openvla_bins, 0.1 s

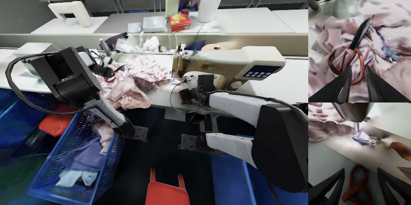R 214 -76 591, -19 -24 95, 94 -33 10, 74. L -321 -215 645, 12 -11 99, 96 27 -9, 34. Camera 558, -8 -47 -88

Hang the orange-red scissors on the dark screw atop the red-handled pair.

128 128 128 128 128 128 194 128 128 128 128 128 128 85
